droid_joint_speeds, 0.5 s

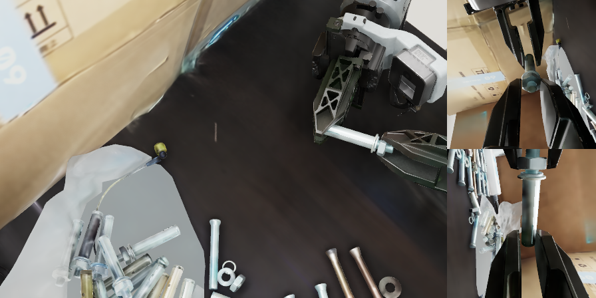R joints 6 -21 0 -13 -65 -25 -7, 271 -131 100, 89 45 -1, 8 -13 99, 10. L joints -42 45 -65 -18 61 3 0, 243 -74 109, 42 -90 -14, 17 23 -96, 15. Camera 503 12 562, -29 -35 -89, -77 64 0

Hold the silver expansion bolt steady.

[-0.01, 0.00, 0.00, 0.00, 0.00, 0.00, -0.01, 1.00, 0.35, -0.23, 0.45, -0.03, -1.83, 0.10, -0.34, 1.00]
